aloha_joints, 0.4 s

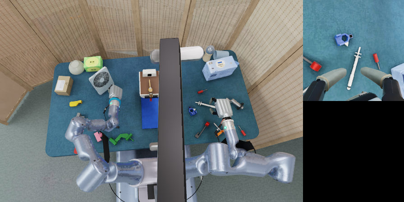R joints -11 -67 29 -114 93 -58 162, 329 -348 190, 36 33 -87, 93 -6 37, 22, tips 3 76 131, 5 122 137, -7 87 84, -25 86 81, -44 91 80. L joints -54 -94 -15 -79 22 58 84, 496 239 49, 13 36 -92, 95 -30 1, 25, tips -1 69 136, 1 118 143, 11 83 87, 29 84 82, 48 90 80. Camera -38 22 1253, 37 -2 -93, -8 -100 -1
[-0.943, -1.639, -0.270, -1.378, 0.388, 1.007, 1.466, 0.25, -0.001, 0.069, 0.136, 0.001, 0.118, 0.143, 0.011, 0.083, 0.087, 0.029, 0.084, 0.082, 0.048, 0.090, 0.080, -0.197, -1.175, 0.507, -1.986, 1.628, -1.020, 2.822, 0.22, 0.003, 0.076, 0.131, 0.005, 0.122, 0.137, -0.007, 0.087, 0.084, -0.025, 0.086, 0.081, -0.044, 0.091, 0.080]

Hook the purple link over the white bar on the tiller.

[-0.938, -1.659, -0.258, -1.340, 0.388, 0.987, 1.467, 0.22, -0.001, 0.069, 0.136, 0.001, 0.118, 0.143, 0.011, 0.083, 0.087, 0.029, 0.084, 0.082, 0.048, 0.090, 0.080, -0.198, -1.175, 0.507, -1.986, 1.628, -1.019, 2.822, 0.27, 0.003, 0.076, 0.131, 0.005, 0.122, 0.137, -0.007, 0.087, 0.084, -0.025, 0.086, 0.081, -0.044, 0.091, 0.080]
